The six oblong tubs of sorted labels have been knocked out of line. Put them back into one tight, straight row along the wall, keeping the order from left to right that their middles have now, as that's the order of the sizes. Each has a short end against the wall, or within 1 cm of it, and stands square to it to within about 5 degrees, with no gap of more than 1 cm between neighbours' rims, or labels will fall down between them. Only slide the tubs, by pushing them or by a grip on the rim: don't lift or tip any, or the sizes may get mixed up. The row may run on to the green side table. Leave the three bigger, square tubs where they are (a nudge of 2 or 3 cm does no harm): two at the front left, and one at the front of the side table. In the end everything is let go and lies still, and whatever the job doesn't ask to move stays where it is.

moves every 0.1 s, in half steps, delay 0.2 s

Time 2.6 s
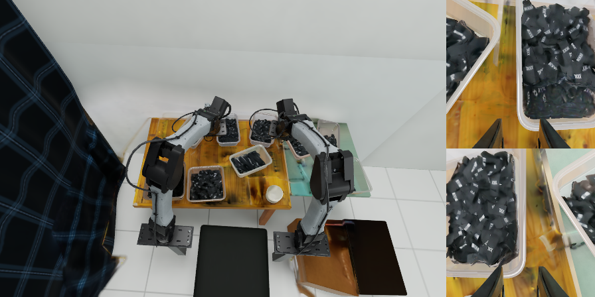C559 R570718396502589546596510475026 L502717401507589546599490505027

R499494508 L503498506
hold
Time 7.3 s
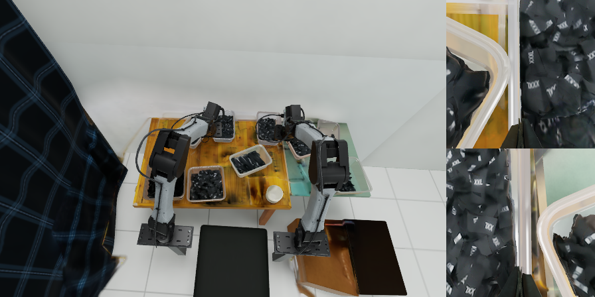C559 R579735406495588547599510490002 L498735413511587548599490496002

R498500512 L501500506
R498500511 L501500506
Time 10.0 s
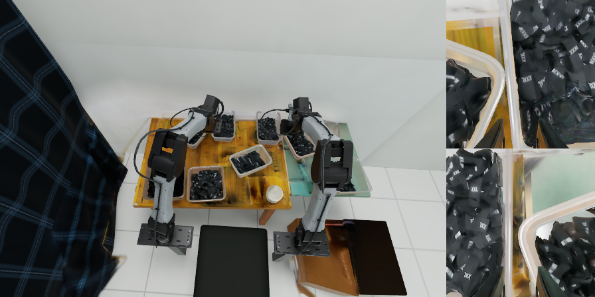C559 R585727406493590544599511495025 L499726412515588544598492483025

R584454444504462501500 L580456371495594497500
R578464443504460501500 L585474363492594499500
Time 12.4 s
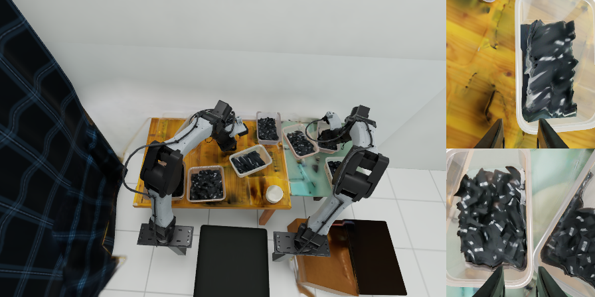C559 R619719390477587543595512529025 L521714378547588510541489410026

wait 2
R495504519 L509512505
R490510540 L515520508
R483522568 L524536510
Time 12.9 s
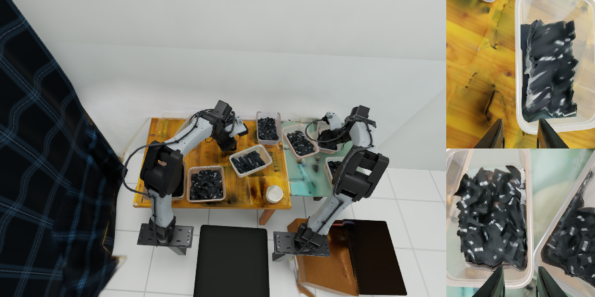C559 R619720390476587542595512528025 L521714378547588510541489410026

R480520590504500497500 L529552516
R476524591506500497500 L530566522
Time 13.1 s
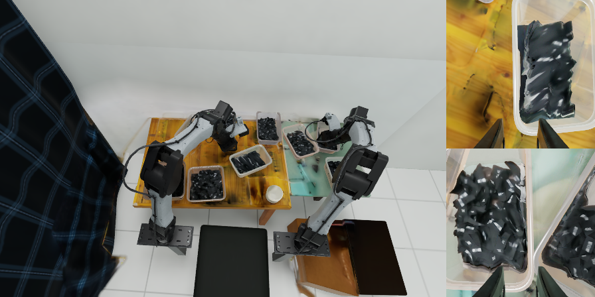C559 R619723391475588540595514529025 L522714377547588510540489409026

R483530582507502495500 L526572524
R492532564509506494500 L524574524502494500500
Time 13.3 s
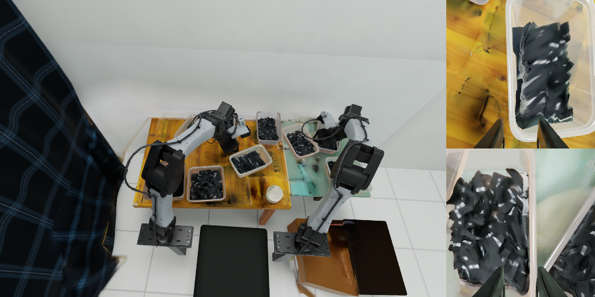C559 R616727396473588538594516530025 L524716376547588509539488409026

R499530557511508492500 L527572526504494499500
R502520550511508492500 L525564526504494499500
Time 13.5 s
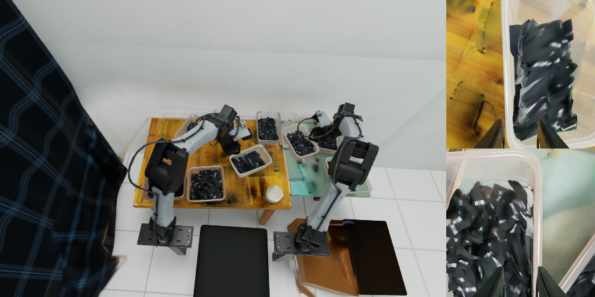C559 R614731400472589537593517532025 L526721376547588507539487409026

R501516542511506492500 L520556525504492499500
R501512534509506492500 L514544526506492499500
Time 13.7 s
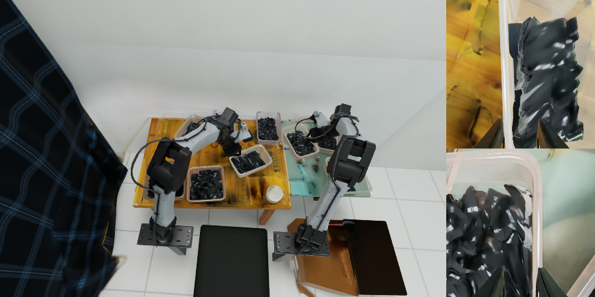C559 R613735402472588538594516531025 L527725376547588507538487409026

R503508528507506493500 L510538525504492501500
R502506522505506493500 L508532523504494501500
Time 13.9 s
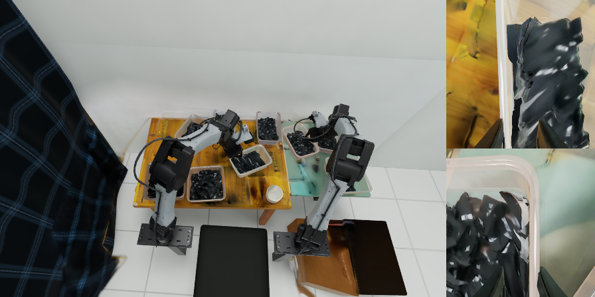C559 R613736404472588539594516531025 L528727377547588507538487409026

R501506518503506495500 L505532521504494501500
R501504516503506495500 L504528522504494501500
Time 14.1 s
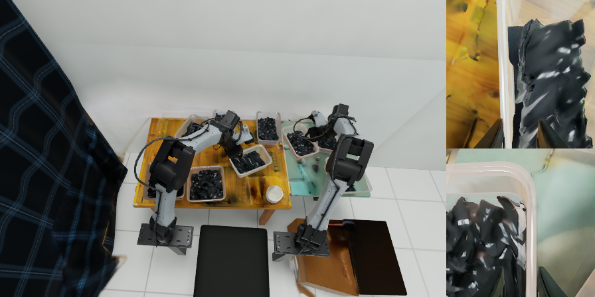C559 R613736405473588540594515531025 L529728377548588508538487409026

R500504514503504495500 L503528520503494504500
R500502514503504495500 L503528518503494504500
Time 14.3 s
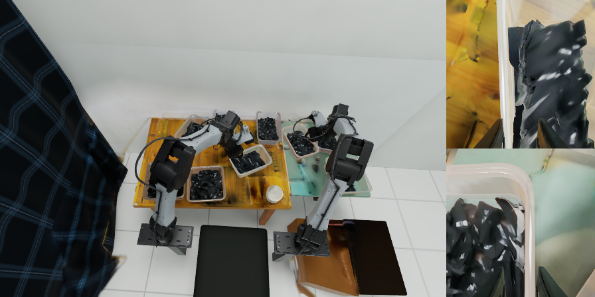C559 R614737406473588540594514531025 L529728377548587508538487409026

R500502514501504496500 L503526518503494504500
R500502512501504496500 L501522516503494504500
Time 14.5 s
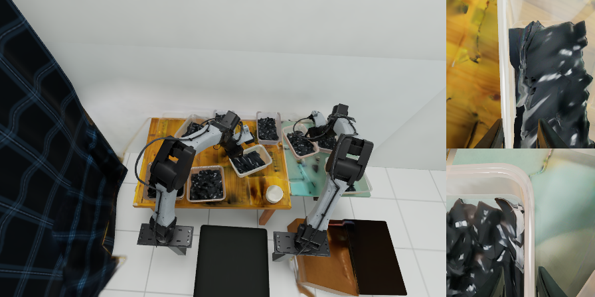C559 R614737406473587541594514531025 L529729377548587508538487409026

R502500510 L500512514502494502500
R503496508 L499504508
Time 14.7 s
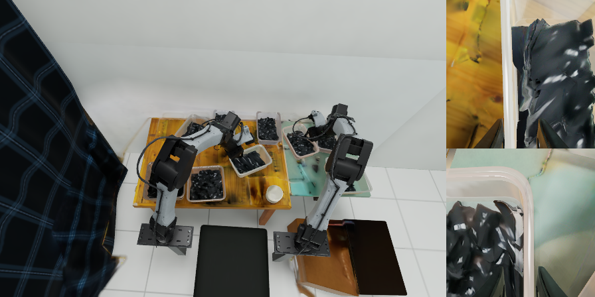C559 R613737406474588541594514530025 L530731378547588508539488409026

R505494505 L501500504
R503496504
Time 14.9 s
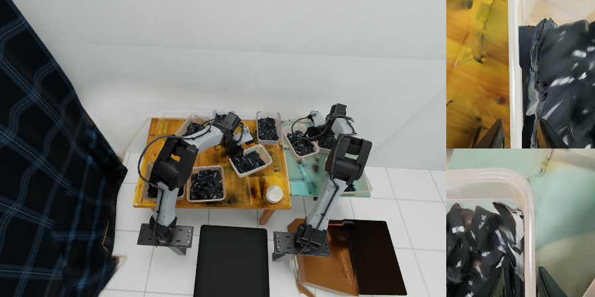C559 R613738407475588541595513530025 L530732379547588510541488409026

R500496502
R500496502
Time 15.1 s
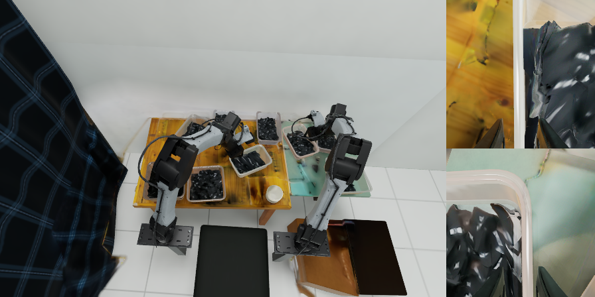C559 R613738407476588541595512529025 L530732380547588511542489410026

R500496502
R500496502
R500496502
R500496502
R500496502
R500496502
R500496502
R500496502
R500496502
R500496502
R500496502
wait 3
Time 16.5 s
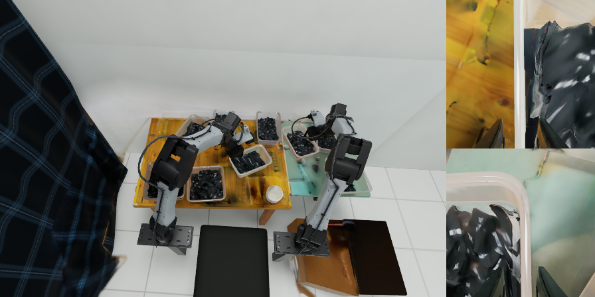C559 R614737407476588542595512529025 L530732380547588511542489410026

hold
R500500498500500500496 L499502496500502500493
L501502494500502500493
R500500498500500500476 L501500494500500500477
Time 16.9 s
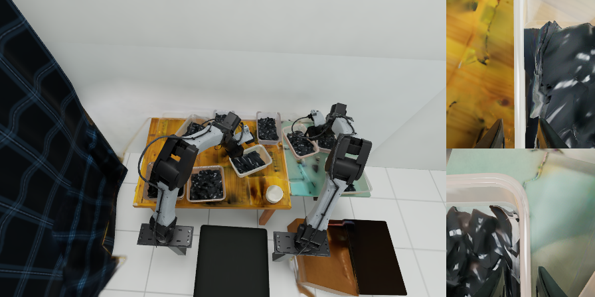C559 R614737408476588542595512529025 L530732380547588511542489410024

R500500498500500500478 L504496497502500500481
R500500498500500500493 L502494502502500498495
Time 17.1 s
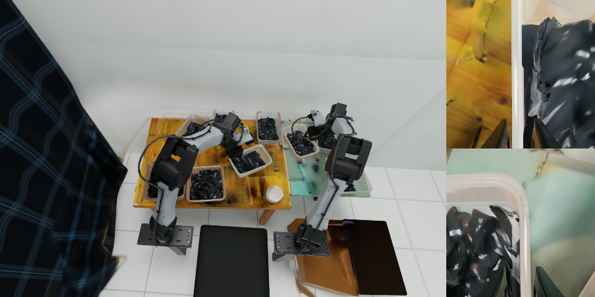C559 R614737408476588542595512529015 L530732379546588510542488410012

L502494502
L502494502
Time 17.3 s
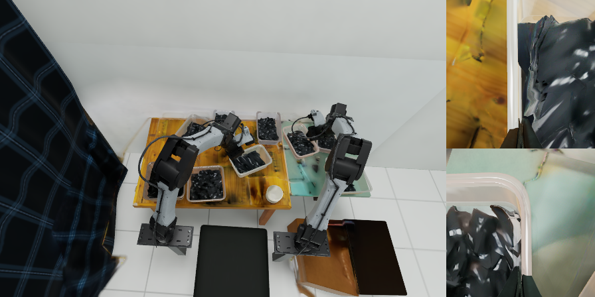C559 R614737408476588542595512529002 L530733379546588510541488410002

L502494502
R500500500 L498494502502494500498
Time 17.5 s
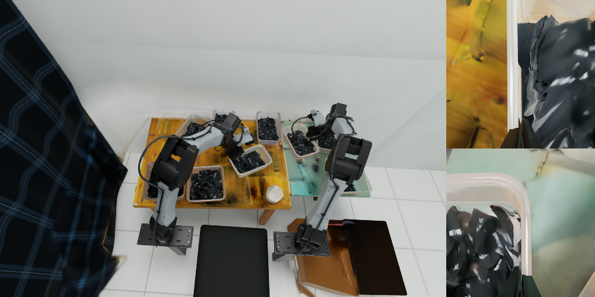C559 R614737408476588542595512529002 L530733379546588510541488410002

L497494505502490500498
R500500502500504500498 L488494504502478500498
R498500502500506500498 L481494505502466500498
R498500502500510500498 L472494504502452500498
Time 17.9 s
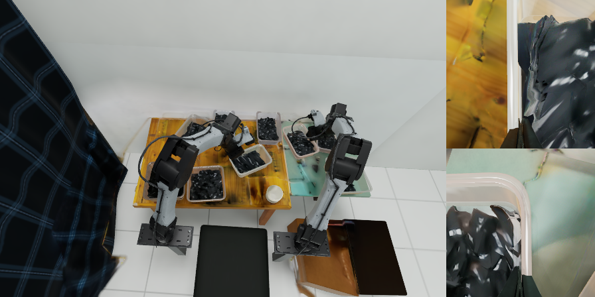C559 R614737408476588542595512529002 L530733379546588511543488411002

R499500504500512500498 L464494504500442502498
R496500503500516500498 L458494505501430504498
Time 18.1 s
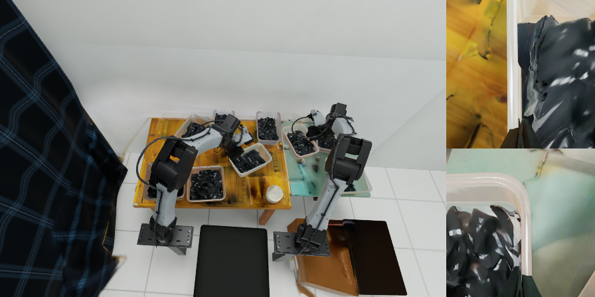C559 R614737408476588542595512528002 L529733379547587515550488414002

R496500503500518500498 L457494507501420504498
R494500503500520500498 L458494515501412504499
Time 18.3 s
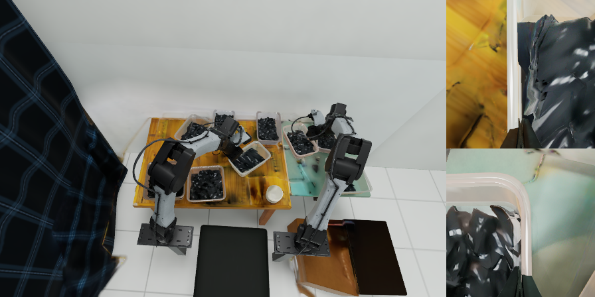C559 R614737408477588543596512526002 L527732379545587521560488421002

R490500504500520500498 L461494521501406504499
R488500504500522500498 L469494533501408504499
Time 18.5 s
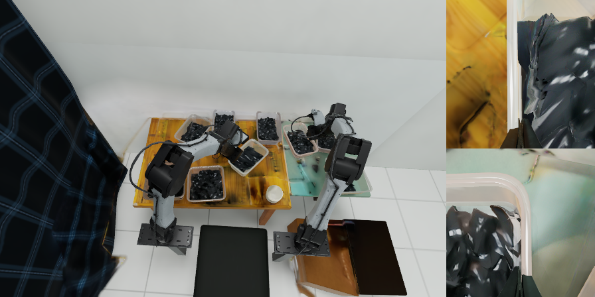C559 R614737409479588543597512523002 L525733378540587528573488433002

R486500504498522500498 L478492542502414502499
R485500507498522502498 L491492558502426502499
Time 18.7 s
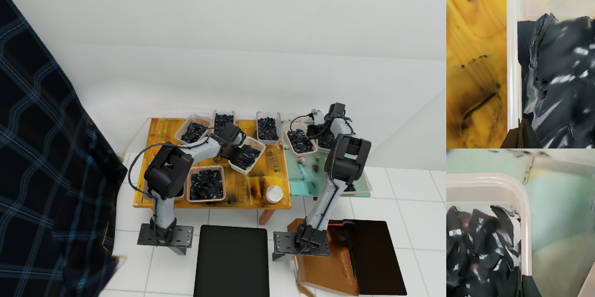C559 R614737409481588544598511519002 L524733379533588534585488450002

R485500507498522500498 L502492575503438504499
R487500506498522500498 L504492585503450506499
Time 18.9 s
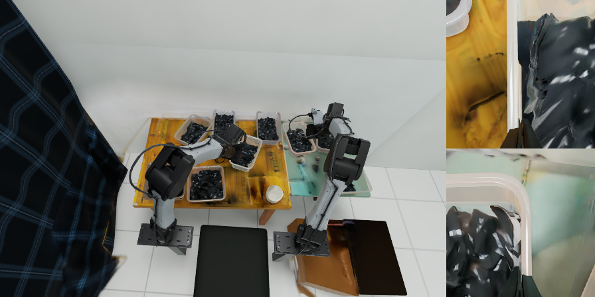C559 R613737410483588545598511514002 L523733381526588540593487466002

R489500508498522500498 L501492583503462506499
R489500510498522500498 L499492583503472506499
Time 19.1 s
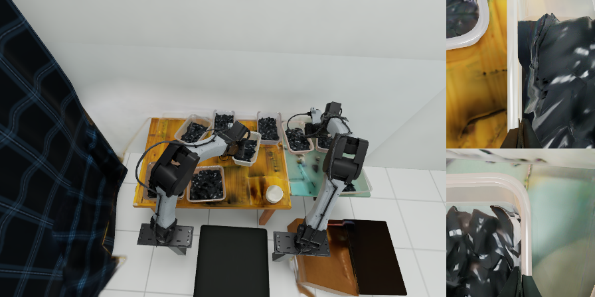C559 R612737411485588546599512510002 L525733386521588543597487479002

R490500512500520498498 L497494584503478506499
R490500516500520498498 L493494584503482506498
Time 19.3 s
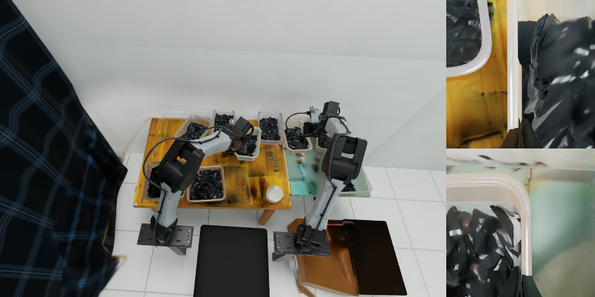C559 R611737412486588546599512506002 L528733391518588544598487486002

R489502520500518498498 L489494585503486506499
R488502524500514500498 L488494579503490506499
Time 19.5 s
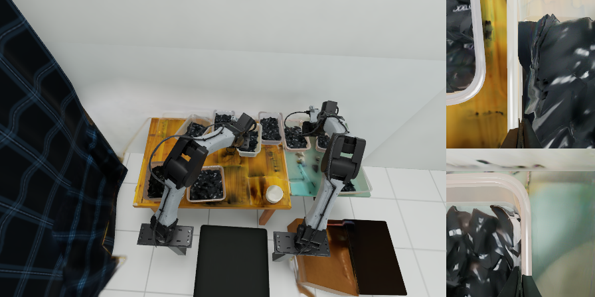C559 R610737413489588546599512502002 L530733397516588545599487489002

R488502528500512500498 L488496573503492506499
R487502534500510500498 L488496565503496506499
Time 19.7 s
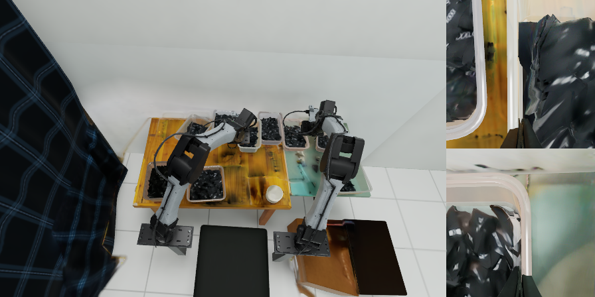C559 R610737414491588547599511498002 L530733402515588545599487492002

R487504534500510500498 L489496558
R487504534498508500498 L494496552
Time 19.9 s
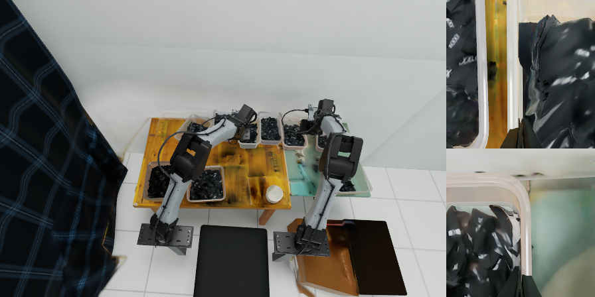C559 R609737416492588547599511496002 L530733407514588546599487494002

R485506535 L497496547
R485506531 L498496541
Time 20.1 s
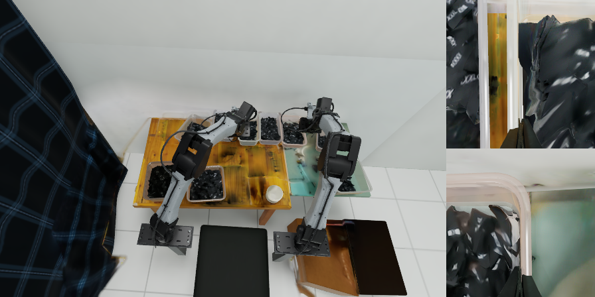C559 R609737418493588548599511494002 L530733411513588546599488495002

R483508523 L500496535
R484508515 L498498527
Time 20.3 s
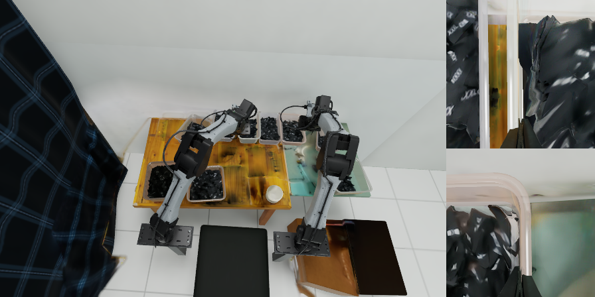C559 R609737421494588548599510493002 L530733414512588546599488496002

R484508515 L497498521
R484506515 L497498517
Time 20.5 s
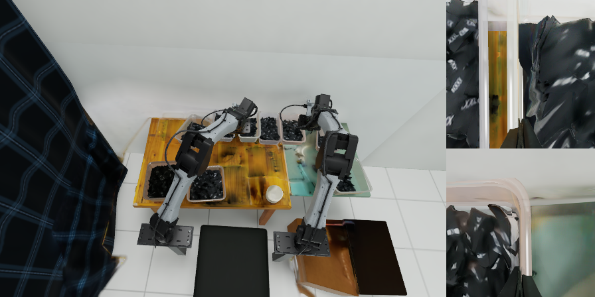C559 R609737421494588547599510492002 L531733415512588546599489496002

R484506517 L497496517
R484506517 L497498517
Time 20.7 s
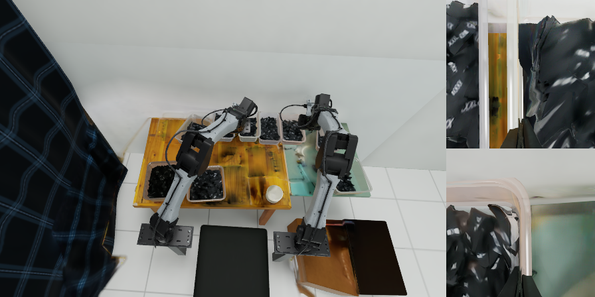C559 R608737421494589546599510492002 L531733416511588546599489496002

R484506517 L497498517
R486506516 L496498515
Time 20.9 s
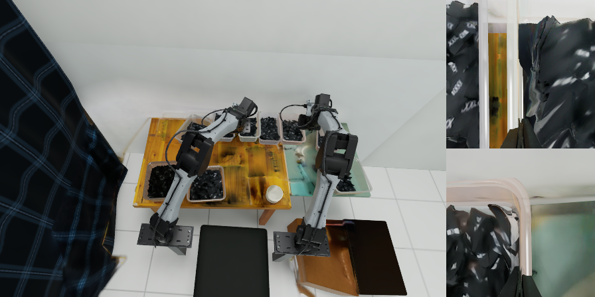C559 R608737421494589546599510492002 L531733416511588546599489496002

R486504516 L498498511
R486504516 L499498508
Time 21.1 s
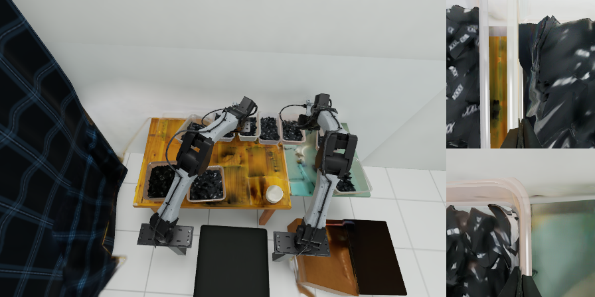C559 R608737421495589545599510492002 L530733416511588546599490495002

R486504516 L501498508
R486504516 L501500506
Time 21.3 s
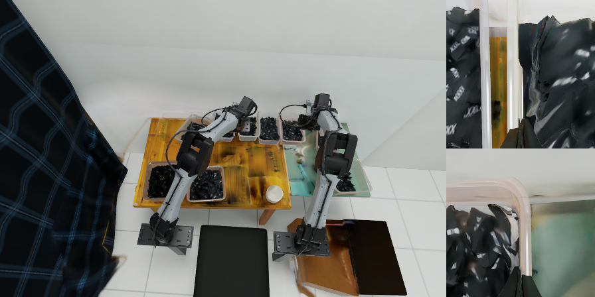C559 R608737421495589545599510492002 L530732417511588546599490495002

R486504516 L503498506
R493502507502500502499 L501500504
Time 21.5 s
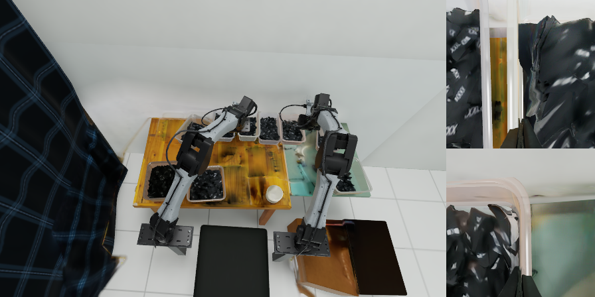C559 R608737421495589545599510492002 L530732417511588546599491494002

R500500500500500500499 L500500500500500500499
R500500500500500500525 L500500500500500500517
R498500500500500500525 L500500500500500500517
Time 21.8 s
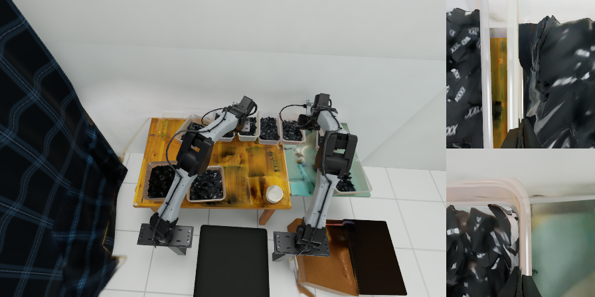C559 R608737421495589545599510492002 L530732417511588546599491494002

R500500500500500500517 L500500500500500500512
R506500499 L500494498
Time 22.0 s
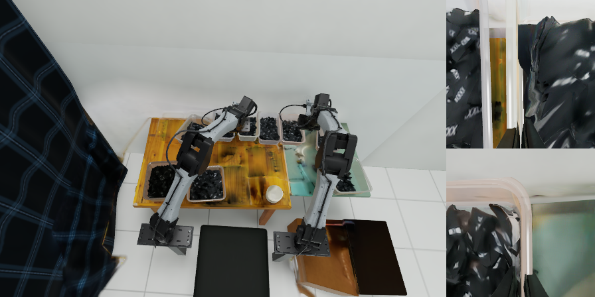C559 R608737421494589545599510492017 L530733417511588546599491494011

R512500498 L500492498
R512500498 L500492498
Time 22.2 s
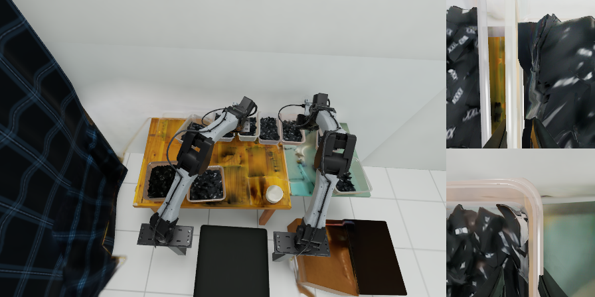C559 R606737422494589545599510493025 L530733417511588545599491494018

R512494498 L498484498
R510488498 L498476498
R510470498 L496452499
R510454498 L491430497
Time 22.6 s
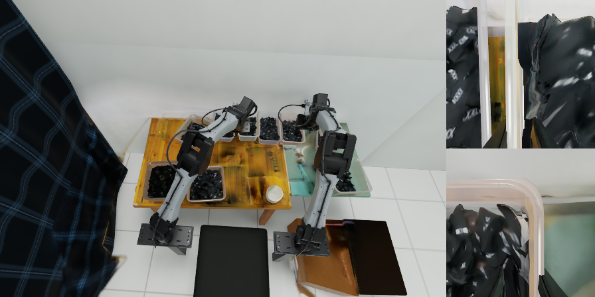C559 R606737422494589545599510493025 L530733417511588546599491494018

R518438487 L458422489496506501508
R526430475496504501500 L425424478494512503508
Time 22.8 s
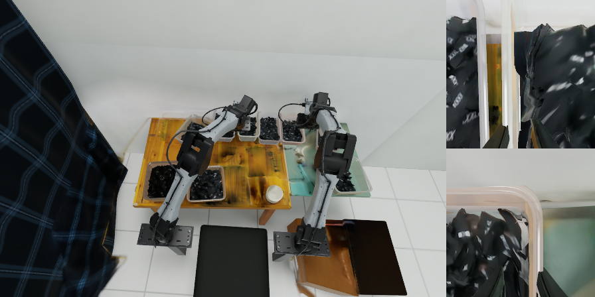C559 R607735423494589546599510493025 L531730418512587547599490493018

R549432452494508501500 L379432467493518505505
R566428435496510501500 L356426463494524503500
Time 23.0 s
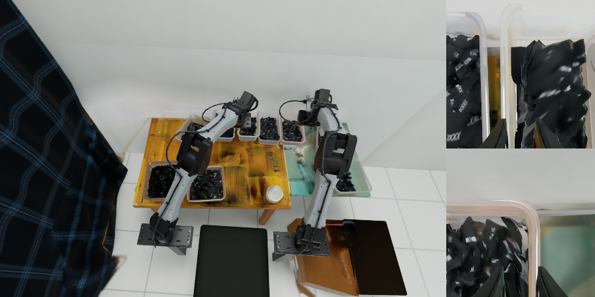C559 R607731424495588547599510493025 L530726419513587548599490492023

R584424419500510500500 L350430462498530500500
R589422411504510499500 L353438465501536496500
